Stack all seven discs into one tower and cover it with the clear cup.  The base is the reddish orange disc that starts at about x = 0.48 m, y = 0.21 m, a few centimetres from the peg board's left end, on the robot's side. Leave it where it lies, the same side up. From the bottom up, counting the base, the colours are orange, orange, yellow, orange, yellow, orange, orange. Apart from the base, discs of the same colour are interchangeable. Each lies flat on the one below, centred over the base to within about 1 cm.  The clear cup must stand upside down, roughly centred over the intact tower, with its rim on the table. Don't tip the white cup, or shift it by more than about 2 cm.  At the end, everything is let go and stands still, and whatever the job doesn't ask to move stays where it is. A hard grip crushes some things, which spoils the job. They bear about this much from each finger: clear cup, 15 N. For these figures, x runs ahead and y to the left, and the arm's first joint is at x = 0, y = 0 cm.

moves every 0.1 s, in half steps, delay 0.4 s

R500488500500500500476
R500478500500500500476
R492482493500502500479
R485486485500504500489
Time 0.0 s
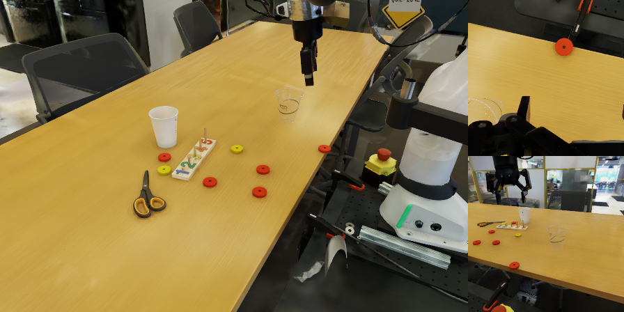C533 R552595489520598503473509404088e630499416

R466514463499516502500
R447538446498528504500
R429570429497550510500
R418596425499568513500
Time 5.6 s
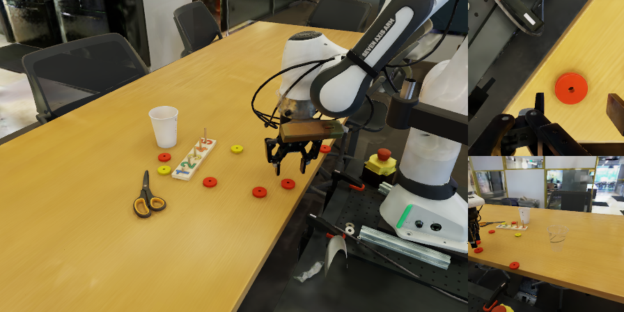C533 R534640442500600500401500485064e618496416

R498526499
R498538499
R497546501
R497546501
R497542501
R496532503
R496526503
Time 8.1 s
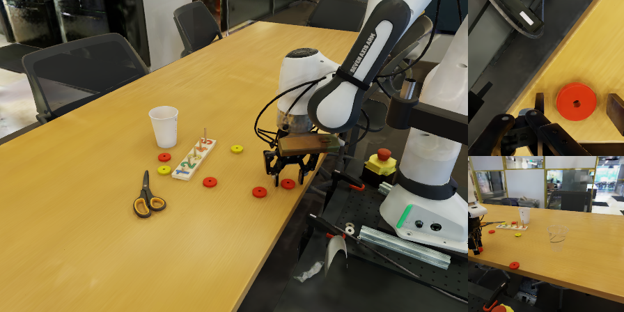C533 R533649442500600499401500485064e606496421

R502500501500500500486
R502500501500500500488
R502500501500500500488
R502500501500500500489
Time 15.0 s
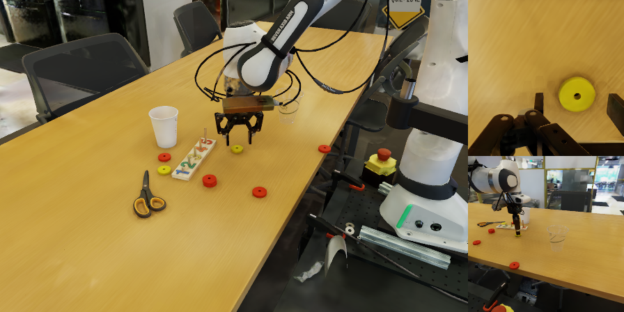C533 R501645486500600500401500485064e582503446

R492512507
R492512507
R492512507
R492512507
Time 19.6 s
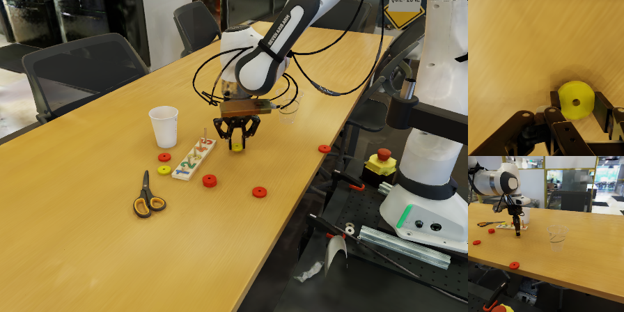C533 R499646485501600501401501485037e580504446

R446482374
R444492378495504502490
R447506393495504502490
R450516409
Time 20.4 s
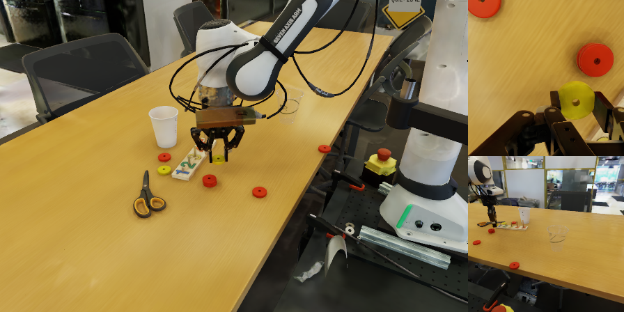C533 R486636451500600502401500485037e581501435

R472532501
R471528502
R473520503
R473516503
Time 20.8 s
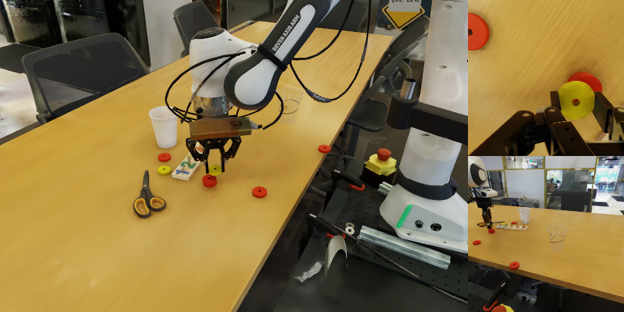C533 R485639444501600501401502485037e578502435

R473512503
R473510503
R473510503
R475512504
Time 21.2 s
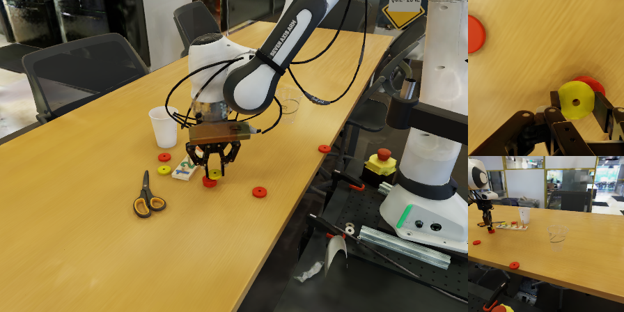C533 R485642444502600501401502485037e576503436

R478512502
R486510501
R491506500
hold
hold
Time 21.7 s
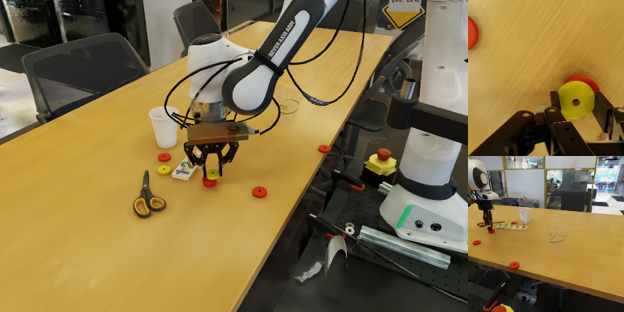C533 R483642444500600500401500486037e575504437

R502496501
R504496500
R504496500
R504496500
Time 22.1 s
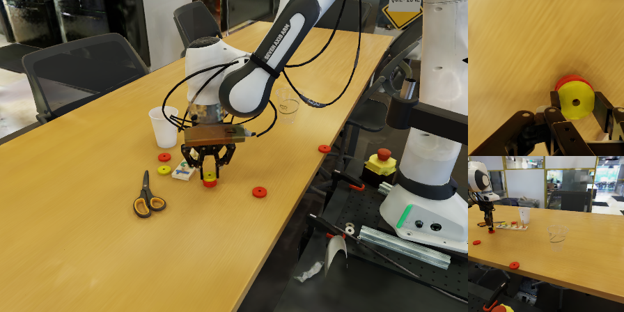C533 R481644445500600500401500486037e574505438

R504496500
R504496500
R504496500
R504496500
R504496500
R504498500
R504498500
R505500498
R505500498
R505500498
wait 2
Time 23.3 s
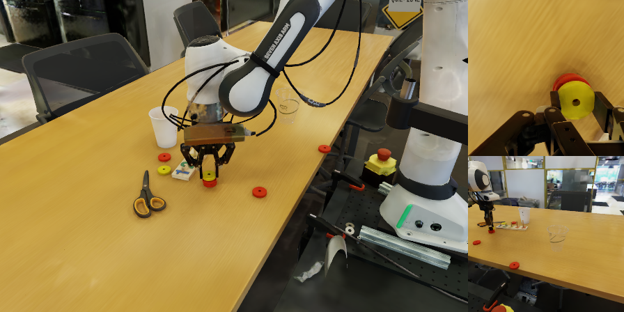C533 R481643445499600500401499486037e574505438

hold
hold
hold
R500500500498498499518
R500500500498498499518
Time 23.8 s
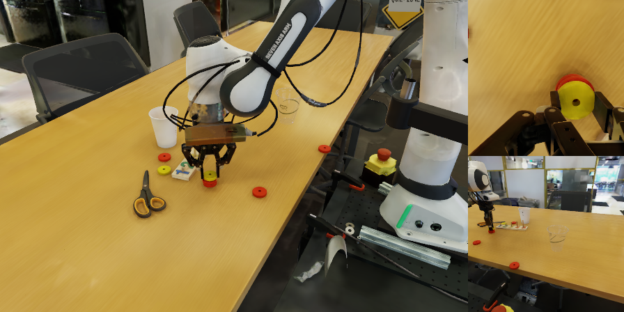C533 R481643445500600500401500486037e574505438

R500500500498500499517
R500500500498500499508
hold
hold
hold
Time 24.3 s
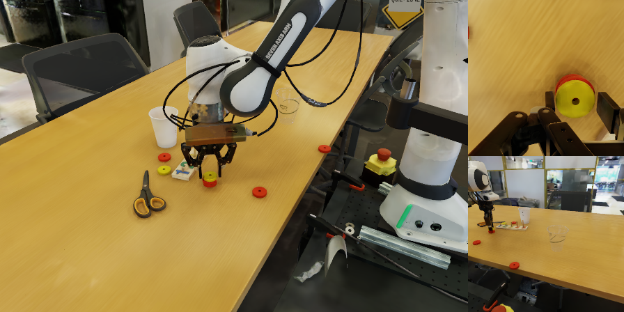C533 R481643445500600500401500485051e574504438

hold
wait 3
R497488501
R497476501
R485458510
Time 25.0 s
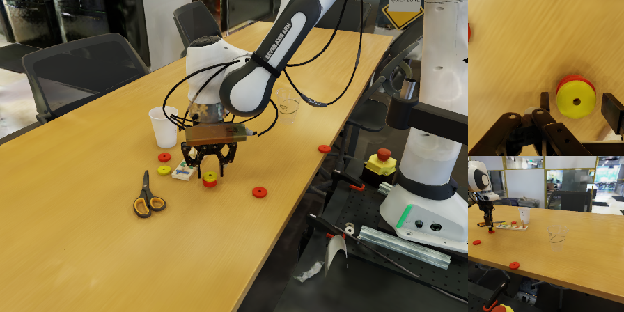C533 R482643445500600500401500485055e574504438

R474444518
R442446543502500501509
R413452564502500501509
R386476579500500500506
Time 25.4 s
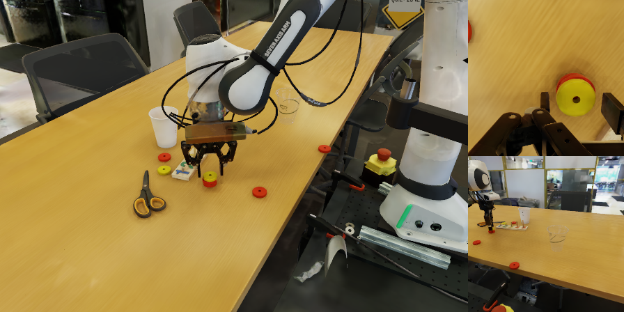C533 R481642445500600499401500485055e575504438

R369502590
R360538597
R360564601
R377584599
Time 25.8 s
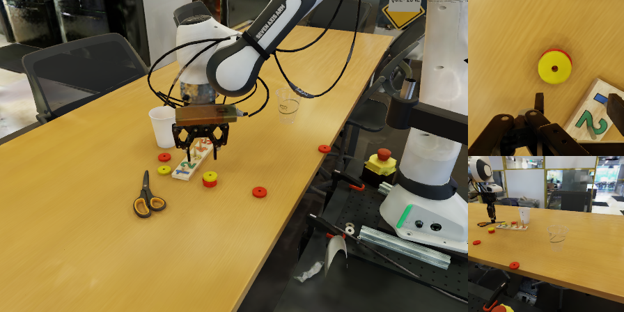C533 R474632451499600500401499485064e575504438

R394594593
R423590570
R446580548506498497500
R466562529506498497500
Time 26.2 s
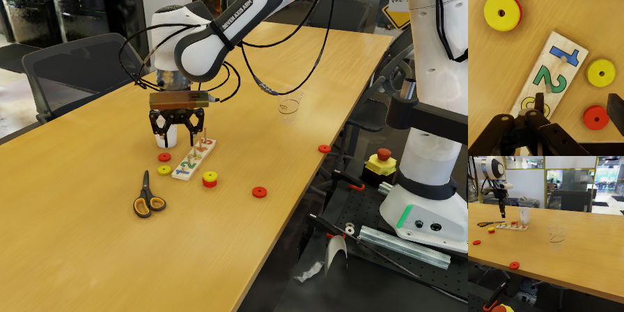C533 R458632464499600498401498486064e564512445

R477546517505498498500
R483534511507498499500
R485528510507498499500
R488522509507498499500
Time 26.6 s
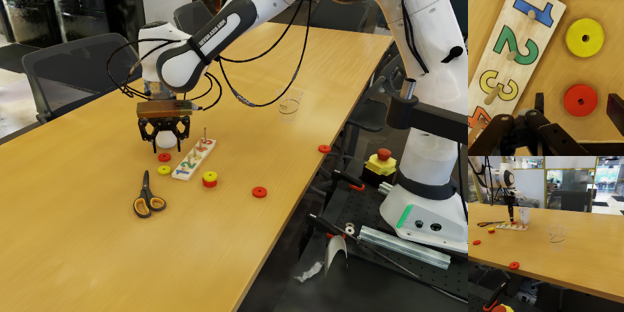C533 R448643473500600497401499486064e554523451

R488520509507498499500
R490520510507498499500
R490520510507498499500
R492520511507498499500
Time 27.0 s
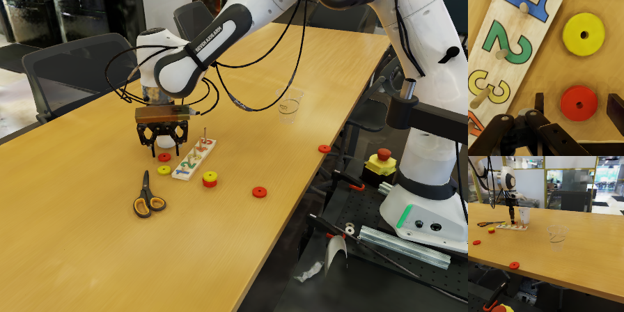C533 R447646473500600496401500486064e552526452

R491518509507500499500
R492512507
R494506503
R495500502
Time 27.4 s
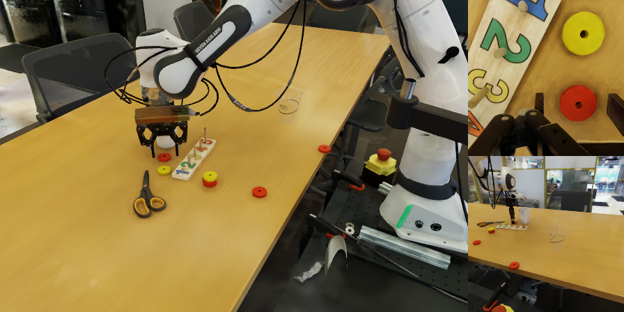C533 R447647474500600497401500485064e551527452

R497498501
hold
hold
hold
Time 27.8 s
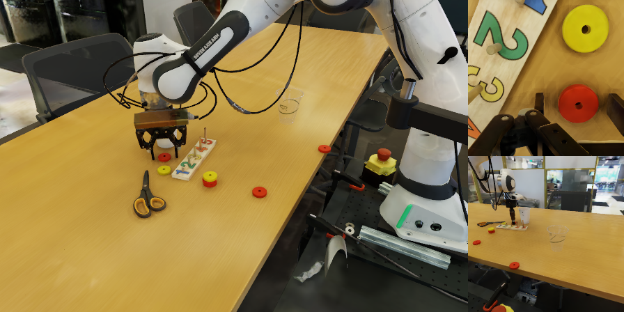C533 R446649474501600500401501484064e550528452

hold
hold
R504500497
R504500497
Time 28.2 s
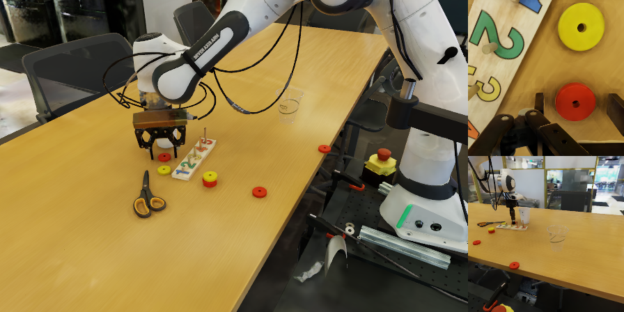C533 R446649475501600500401501485064e550528452

R504500497
R504500497
R504500497
R503498499
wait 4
R503498499500500500462
R503498499500500500462
R503498499500500500466
R503498499500500500476
R503498499500500500485
R503500499500500500489
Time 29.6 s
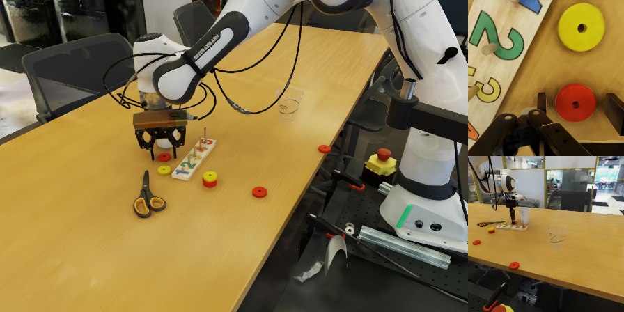C533 R446649475500600500401500485055e550528452

R502500501500500500489
R499500502500500500489
hold
hold
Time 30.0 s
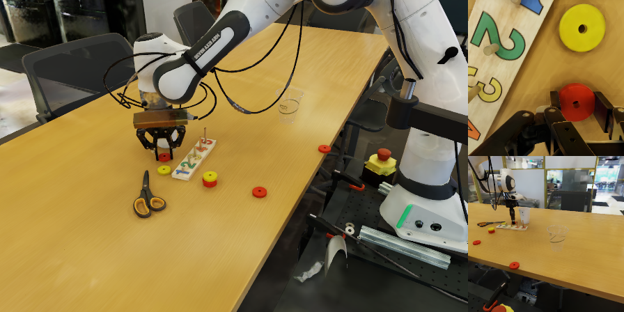C533 R446649474500600500401500485038e550528452

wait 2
R499486502
R500474500
R515450485500498500490
R531432469498496499490
R565426440496492498490
R592426416497488496490
R618442398496484495490
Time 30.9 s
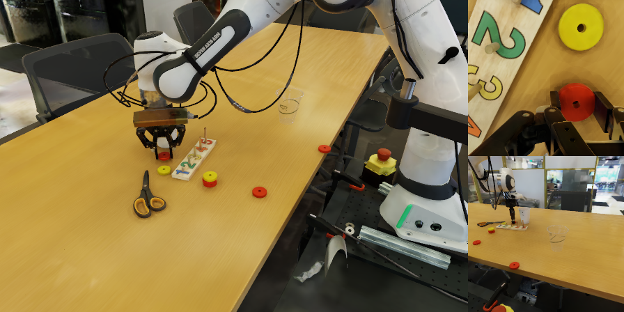C533 R446647475500600501401500485038e551527451

R630456391495480497490
R637478392494480499490
R638494398496480500490
R625508409496484500490
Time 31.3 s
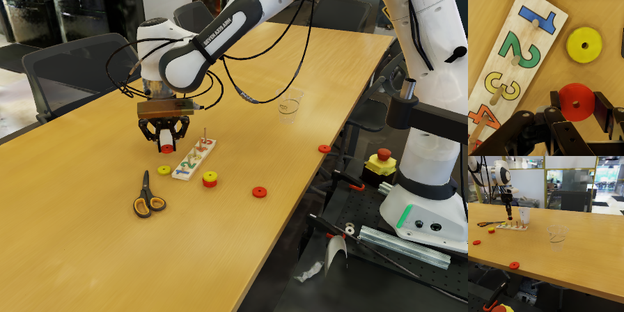C533 R451638468499600502402500482037e557519448

R610516419496486503490
R578520440496490503490
R553522458496492503490
R525520475495496502490
